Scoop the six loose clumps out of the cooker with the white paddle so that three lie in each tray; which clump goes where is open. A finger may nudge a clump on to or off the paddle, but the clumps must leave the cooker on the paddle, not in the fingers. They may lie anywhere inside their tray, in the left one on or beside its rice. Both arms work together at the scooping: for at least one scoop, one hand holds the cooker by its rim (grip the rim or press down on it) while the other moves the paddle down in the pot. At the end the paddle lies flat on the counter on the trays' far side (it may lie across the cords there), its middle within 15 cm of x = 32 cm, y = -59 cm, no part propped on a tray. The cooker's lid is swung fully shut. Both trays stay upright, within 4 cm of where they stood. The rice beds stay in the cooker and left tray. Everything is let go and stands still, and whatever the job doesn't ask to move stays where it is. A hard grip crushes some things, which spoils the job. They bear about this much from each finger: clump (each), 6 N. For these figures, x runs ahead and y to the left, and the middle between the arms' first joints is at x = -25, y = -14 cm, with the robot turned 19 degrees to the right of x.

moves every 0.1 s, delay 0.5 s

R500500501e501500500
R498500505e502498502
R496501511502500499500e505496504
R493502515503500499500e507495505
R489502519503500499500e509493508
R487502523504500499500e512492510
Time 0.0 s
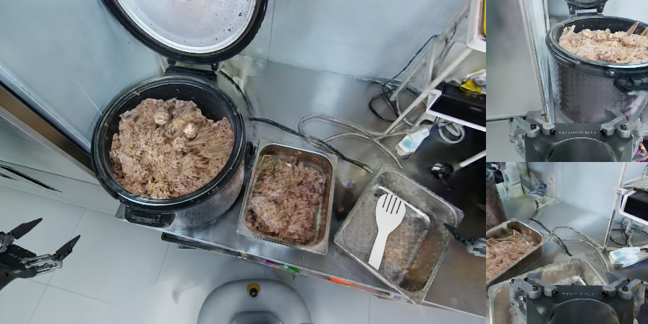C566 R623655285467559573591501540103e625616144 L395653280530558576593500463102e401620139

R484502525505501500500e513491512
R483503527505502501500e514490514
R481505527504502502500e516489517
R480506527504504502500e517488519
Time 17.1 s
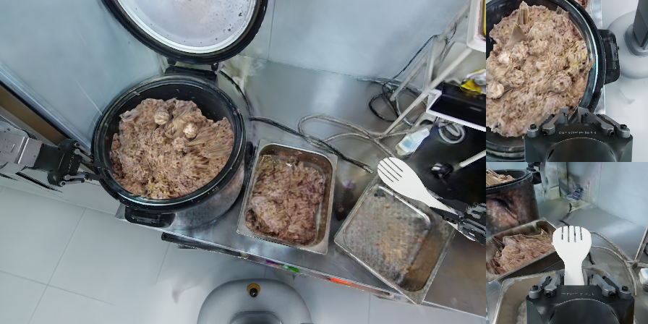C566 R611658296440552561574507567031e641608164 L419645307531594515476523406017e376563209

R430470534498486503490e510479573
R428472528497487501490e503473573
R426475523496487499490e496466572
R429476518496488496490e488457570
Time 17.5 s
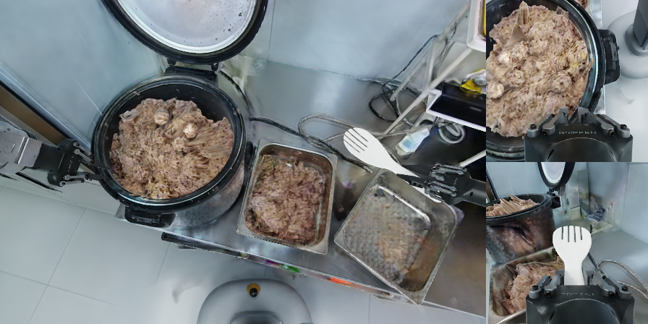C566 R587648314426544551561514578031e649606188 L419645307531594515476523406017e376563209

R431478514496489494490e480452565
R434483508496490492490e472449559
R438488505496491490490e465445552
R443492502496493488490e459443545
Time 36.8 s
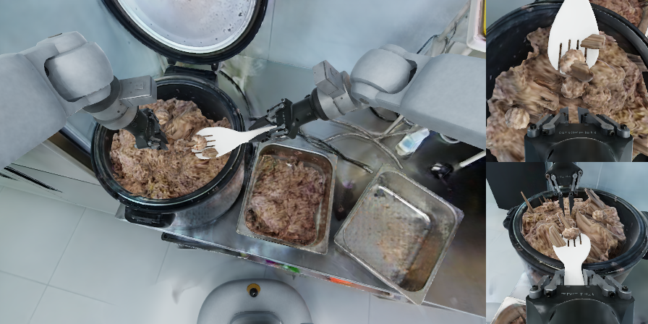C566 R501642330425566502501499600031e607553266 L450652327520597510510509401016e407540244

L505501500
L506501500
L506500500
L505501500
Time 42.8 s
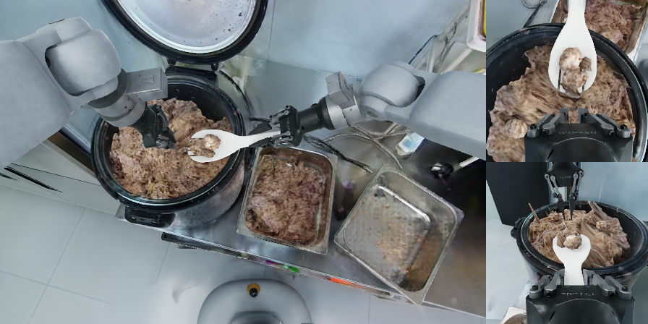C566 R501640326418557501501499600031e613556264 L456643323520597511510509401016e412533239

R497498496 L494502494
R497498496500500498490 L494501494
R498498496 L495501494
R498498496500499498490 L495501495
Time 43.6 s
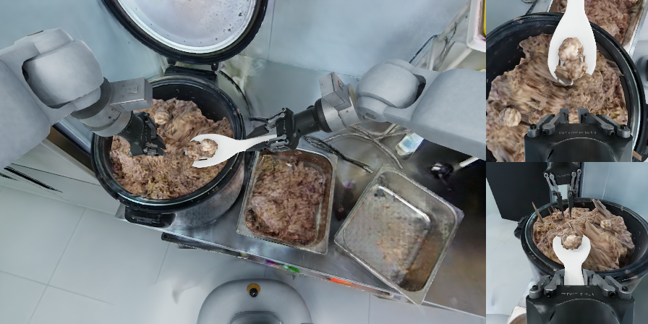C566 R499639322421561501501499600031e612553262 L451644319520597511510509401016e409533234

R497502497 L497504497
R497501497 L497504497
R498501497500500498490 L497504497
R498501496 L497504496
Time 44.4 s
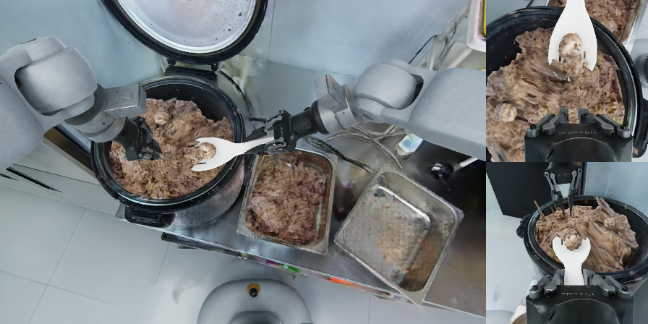C566 R498639320423564501501500600031e611551261 L448645317520597511510509401016e407534233

hold
hold
hold
hold
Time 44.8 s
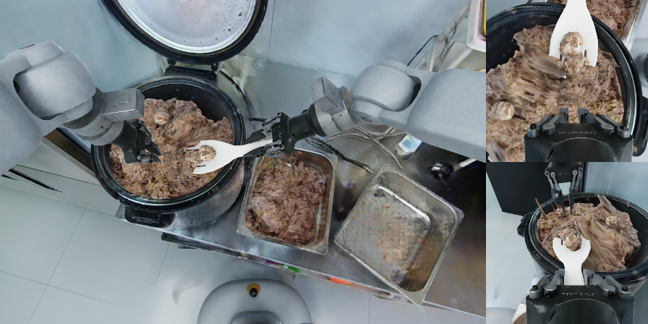C566 R498640319424565501500499600031e610550261 L448646317520597510510509401016e406534232

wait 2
R500501500 L500502500
L500504500
R500502500500500501490 L500506499
R500502500 L500506499
R500503500 L500506499
R501503500 L500506499
R501503500500500501490 L500506499
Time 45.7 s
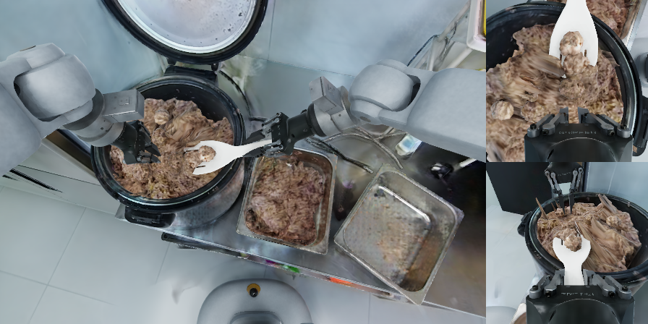C566 R497640319424565501500499600031e610550261 L447647317520597511510509401016e406534232

R501503500 L500506499
R501503499 L500506499
R500503499500500501490 L501506499
R500503500 L501506499
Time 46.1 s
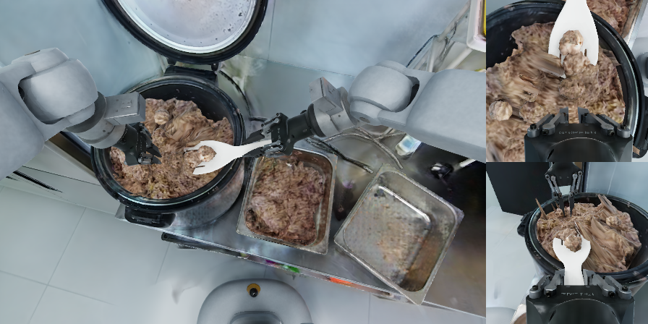C566 R497640319424565501500499600031e610550261 L447649317520597511510509401016e406535233

R501503500 L501505499
L502504499
L504503500
L506502500
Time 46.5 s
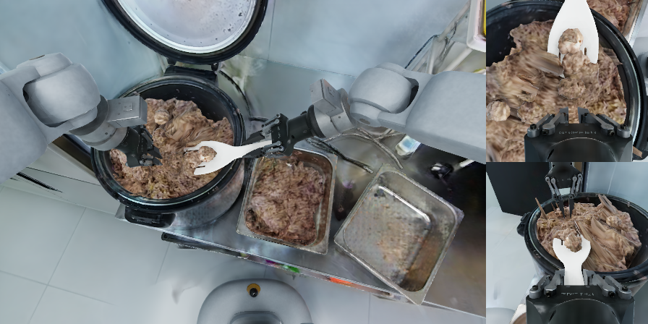C566 R497641319423564501500499600031e610551262 L447651317520597511510509401016e406535234

L505501500
L505501500
L505501500
L506501499
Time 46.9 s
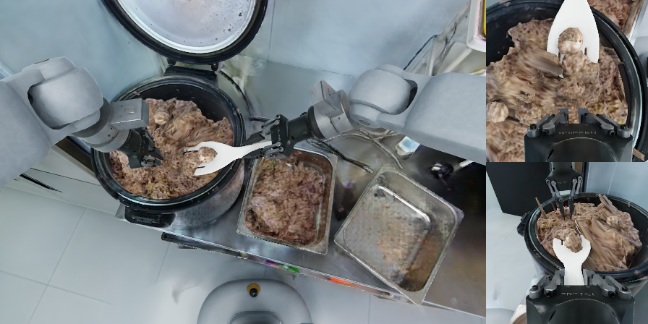C566 R497641319423564501500499600031e610551262 L448652317520597511510509401016e406536235

L505501499
L505501499
L506500500
L506500500
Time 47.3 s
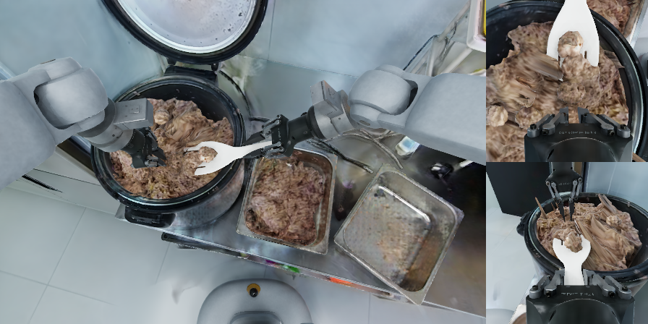C566 R497641319423564501500499600031e610551262 L450653317520597511510509401016e406535235

L506501500
L505501500
L506500499
L506500499
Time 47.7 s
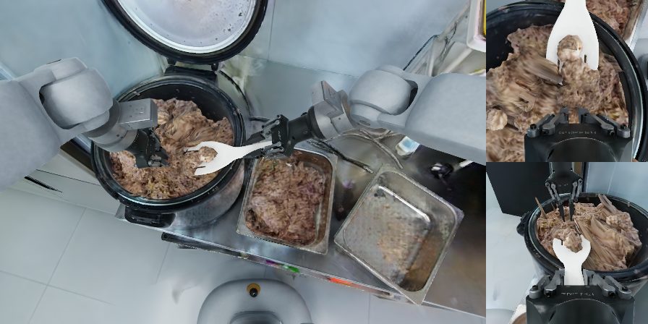C566 R497642319423564501500499600031e610551262 L452653317520597511510509401016e407535236

L506500500
L506500500
L506500500
L506500500
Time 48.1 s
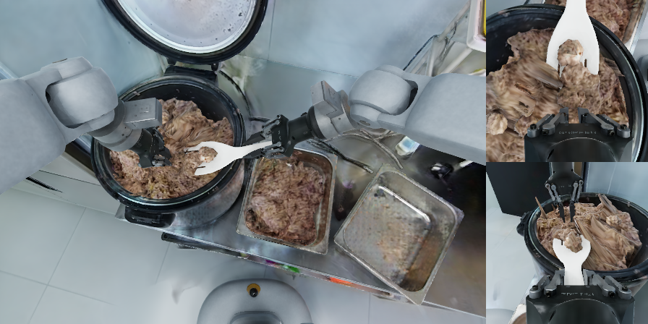C566 R497642319423564501500499600031e610551262 L453652317520597511510509401016e408535237

L506499500
L506499500
L506500500
L506500500
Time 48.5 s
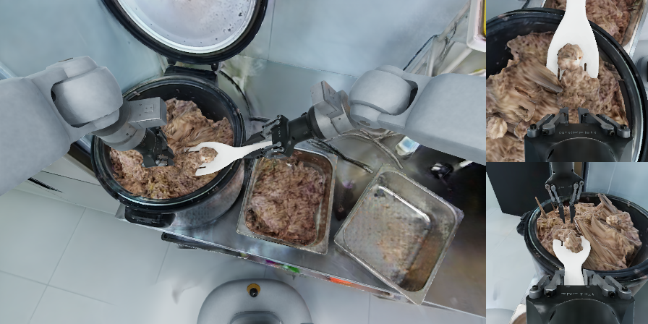C566 R498642319423564501500499600031e610551262 L455652317520597511510509401016e409535237

L505500500
L505500500
L506500500
L506499500
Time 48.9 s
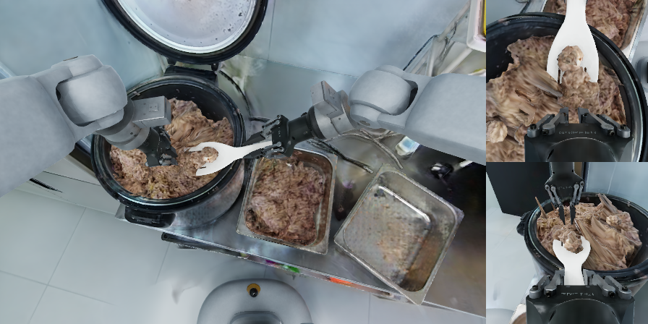C566 R498642319423564501500499600031e610551262 L457652317520597511510509401016e410534238

L506499500
L506499500
L506499500
L506499500
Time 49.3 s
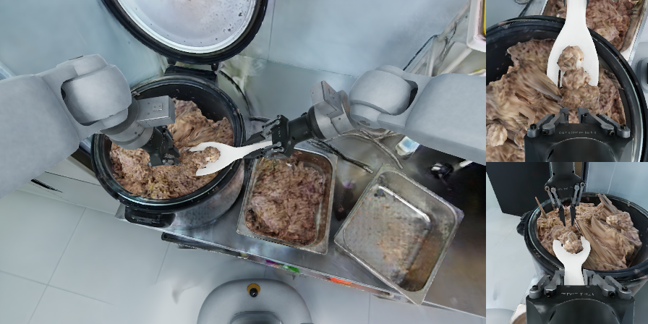C566 R498642319423564501500499600031e610551262 L459652317520597511510509401016e410534239

L505500500
L503500500e507496502
Le506497501
hold
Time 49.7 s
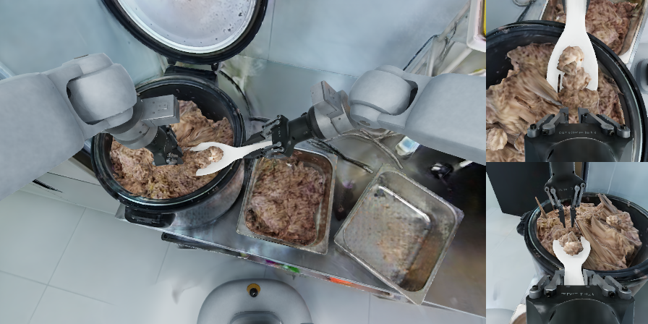C566 R498642319423564501500499600031e610551262 L461651317520597510510509401016e412534239

hold
hold
R502501500500500506490 L501494501
R505502500500500511490 L501488501
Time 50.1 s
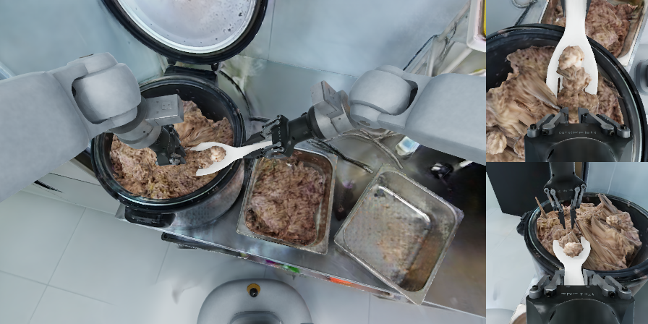C566 R497642319423564501500499600031e611552262 L462651317520597510510509401016e413533239

R506504500500501509490 L501488500
R505505499500501508490 L500488500
R504504499500500510490 L500487500
R505505500499500508490 L500489501
R504504500499500503490 L497490500
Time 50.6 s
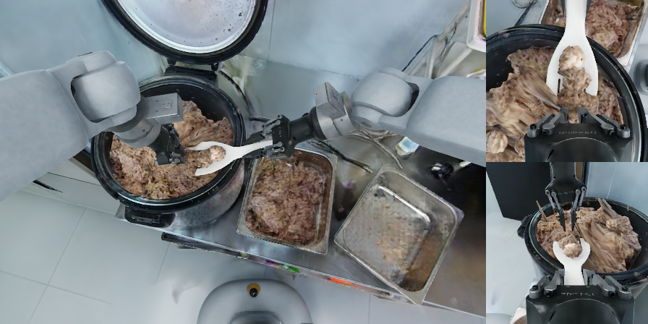C566 R498641319418557501500499600031e613555262 L462649318520597510510508401016e413532239

R502501501 L493489499
L492491500
R503491500500500499490 L493491501
R505482500500501497490 L493488500
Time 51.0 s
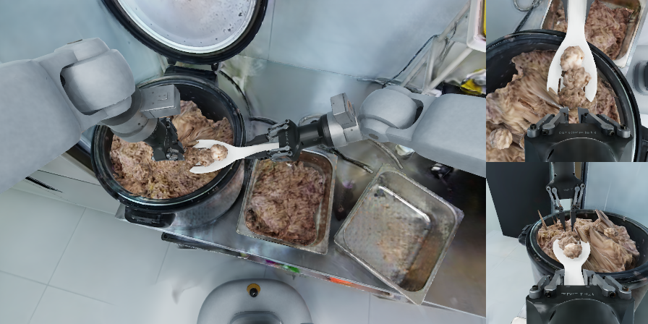C566 R499643319411546501501499600031e619561262 L462645318520597510510509401016e414531236

R504478495500505498490 L493485501
R501480487500508499490 L493485501
R501489485500507499490 L494489501
R499494487500504499490 L495493501
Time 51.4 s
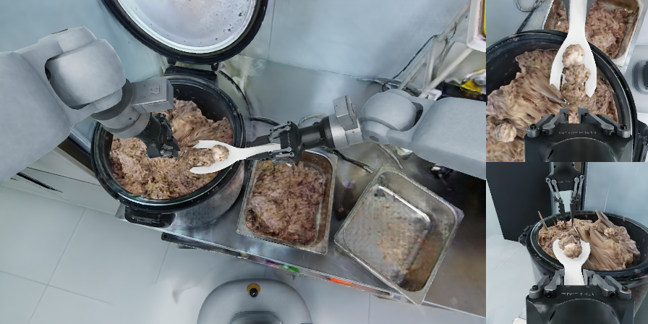C566 R500642319412547501501500600031e620561261 L460641317520597510510508401016e413530234

R500497490500504500490 L497495500
R500497492500504500490 L497496500
R500498492499503500490 L497496500
R500498494500503500490 L498496500
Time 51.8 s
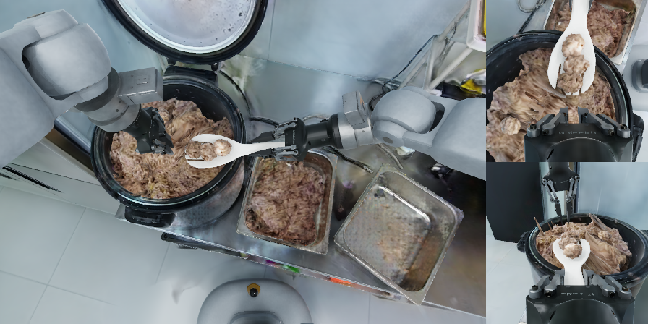C566 R501634316413548509510499599031e623557254 L457635317520597510510509401016e413529232

R501498495500503499490 L498496500
R500498494500503499490 L498497500
R500498497 L498498500
R500499496 L499498500
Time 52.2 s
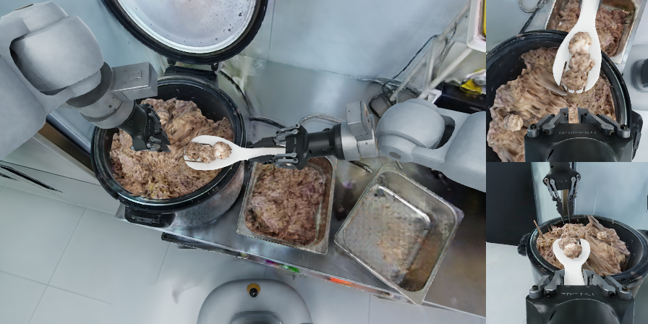C566 R501633313414548515516499599031e626556249 L456633317520597510510509401016e413529230

R501499496500502500490 L499498500
R500499495500503500490 L500497500
R500498494499503500490 L500497500
R500498495500503500490 L500496500
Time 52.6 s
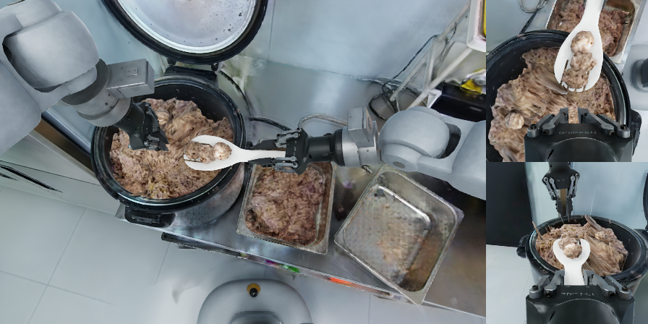C566 R501632312415549517519499598031e627555247 L456632317520597510510509401016e413529230

R500498495 L500496500
R500499494500502500490 L500496500
R501498496500503500490 L500497500
R501499497
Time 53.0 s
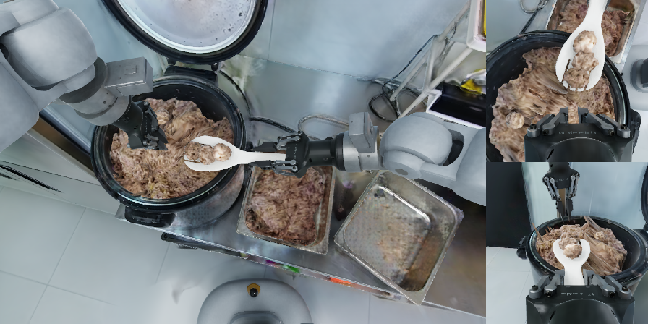C566 R501631310415549520523499597031e628555245 L455631317520597510510509401016e413529230

R500500498
hold
hold
hold
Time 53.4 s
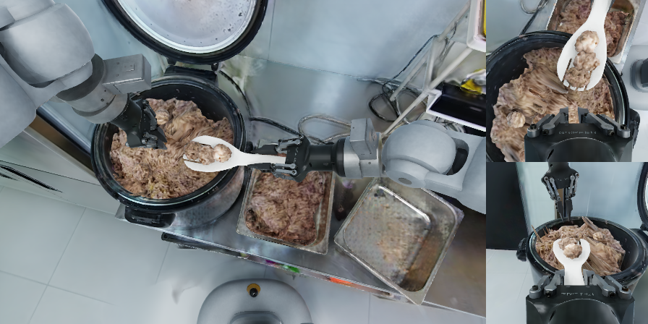C566 R501630309416548524527499596031e629555243 L455630318520597510510508401016e413529229

hold
R502499501e502502500
R505496504500500503490e508509498
R510490509502499506490e515520495
R518488514503500508490e523531491
R528487519503501510490e528541485
R540491521504502511490e530548478
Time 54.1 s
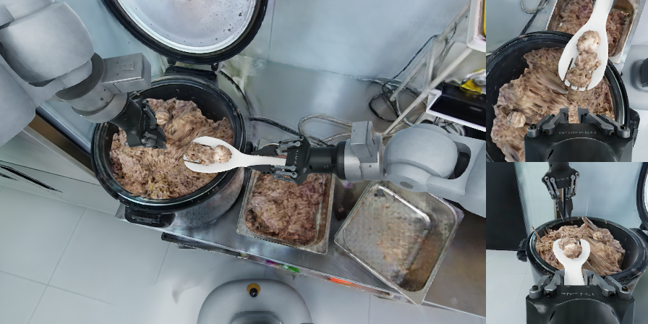C566 R501630309416549524527499596031e631557242 L455630317520597510510508401016e413529229

R553497524505505511490e530553470
R567507523505507509490e527556460
R580519519504509506490e523557451
R591532512503511503490e516554442
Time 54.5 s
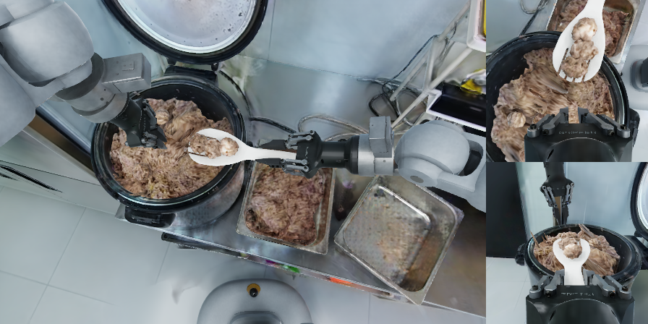C566 R510626314410537525526498597031e640570236 L455630317520597510510508401016e413529229

R600545501501512501490e509549435
R606557488499514498490e501542429
R609565473497515494490e493533425
R605568457494514492490e486524426
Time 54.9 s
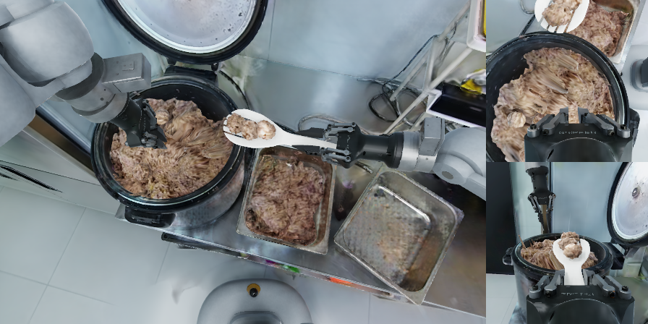C566 R533629321409526533533494594031e649588222 L455630317520597510510508401016e413529229

R599567444491514491490e480515430
R591563433489513491490e476507435
R580556427489511491490e474501442
R567546428489510491490e475496451
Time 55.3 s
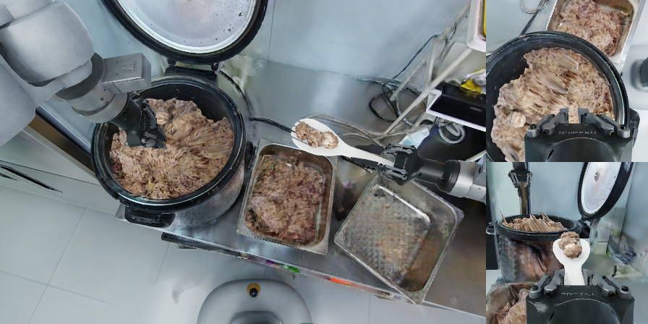C566 R575651316417530548548492588031e651605195 L455630317520597510510508401016e413529229

R552535435490508493490e477494461
R536523449492506495490e482494473
R521513470495504497490e489496484
R508505488e496498494
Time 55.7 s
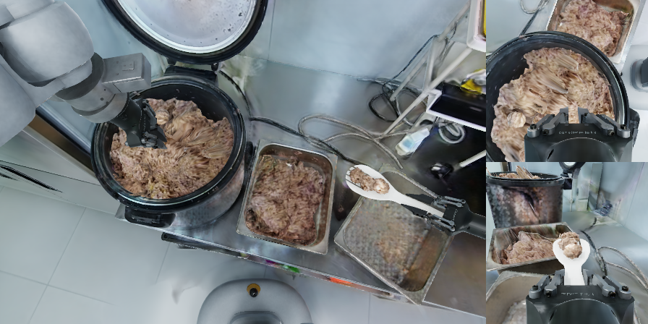C566 R613678290432548555561496579031e643610169 L455630317520597510510508401016e413529229

R502501497
hold
hold
hold
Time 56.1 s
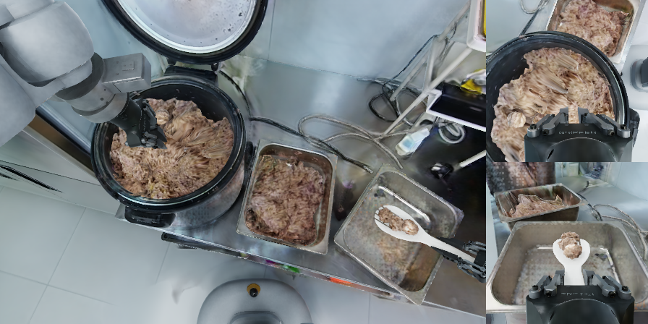C566 R629688269441559555567499574031e636609156 L455630317520597510510508401016e413529229

R500505500496500495490
R499508500492500491490
R495506502490499489490
R494506503488498487490
R493498505488498487490e504499506
R492491506489499488490e504504506
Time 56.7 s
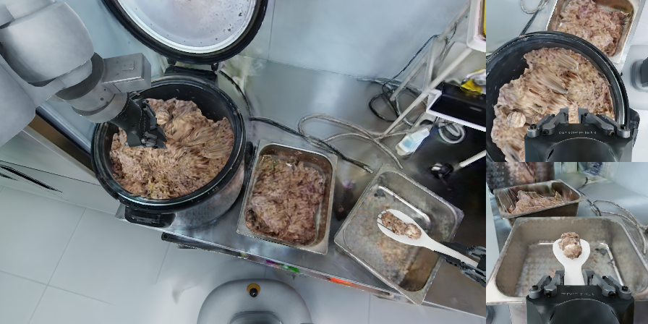C566 R630690268445565552568499573031e636607155 L455630317520597510510508401016e413529229

R496488504494499492490
R501491498497498495490
R508496492497499496490
R509496491498500498490e496506495
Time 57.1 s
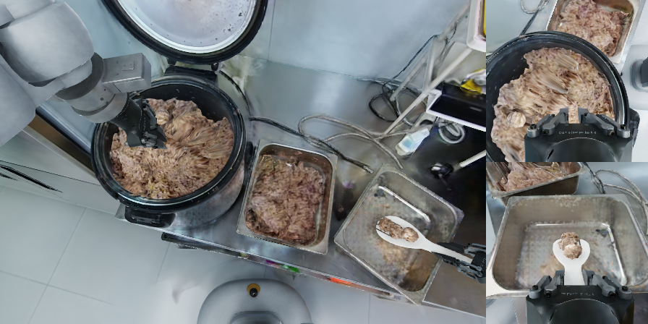C566 R630693268457581540568500573031e637604157 L455630317520597510510508401016e413529229

R507497493e496509495
R508497495500501499490
R510497492499500498490
R508497494
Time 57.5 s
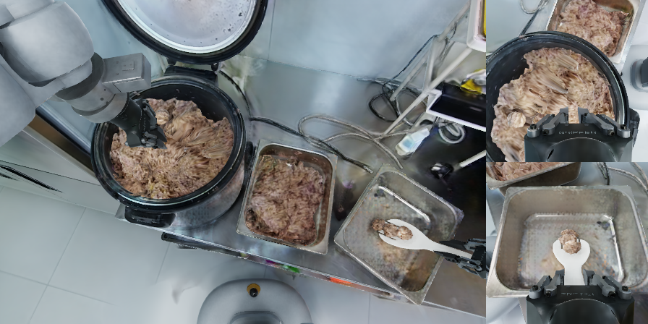C566 R631689267464587534567498574031e637605157 L455630317520597510510508401016e413529229

R509486493
R512475489501500501490
R506460496504500504490
R496451502506500507490
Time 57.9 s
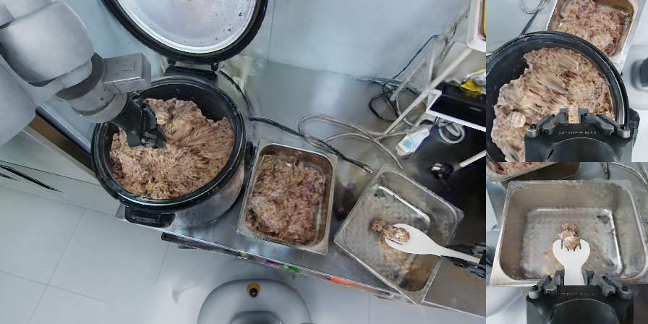C566 R634688264466588532567498574031e636606155 L455630317520597510510508401016e413529229

R482451512507499507490
R473456516507499507490e499495499
R465457519507497507490e501492501
R466460517506497507490
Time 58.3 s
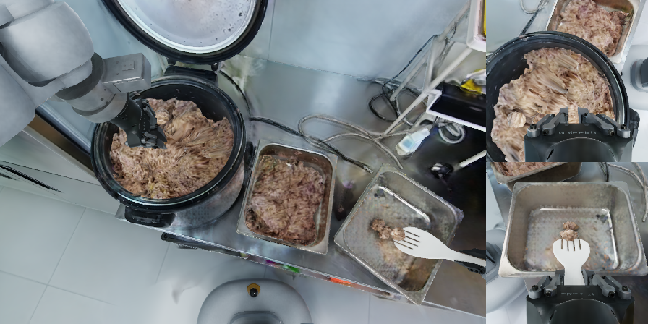C566 R636678261463587533566500575031e634606153 L455630317520597510510508401016e413529229

R465459518507497507490
R465458519507497507490
R464458519507497508490e506495507
R464458519507497508490e506492507
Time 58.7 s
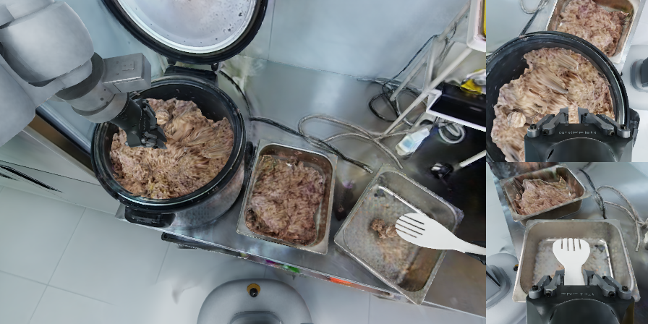C566 R624656268451577542565500576031e634606152 L455630317520597510510508401016e413529229

R466461517506498507490
R465460518506497507490
R465459518507497507490
R464458519507497507490e510495514
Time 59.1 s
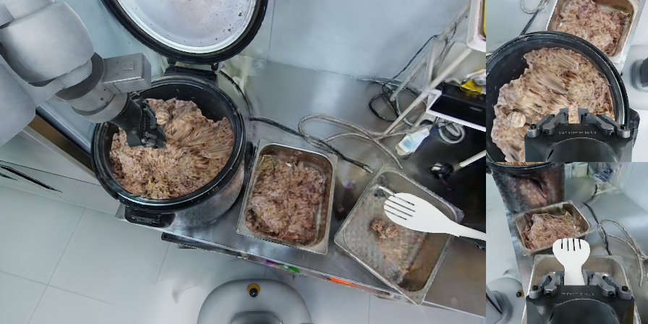C566 R611640274442566547563500578031e635607154 L455630317520597510510508401016e413529229

R469464515506497506490e508491512
R474473512504498505490
R486486507502499503490
R495496501
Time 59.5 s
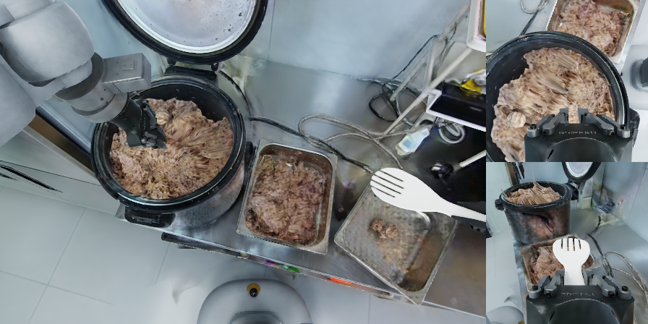C566 R597624282433555551561501580031e638606158 L455630317520597510510508401016e413529229

R499500500
hold
L493503501501502500500e495503499
L473511503503507501500e484509496
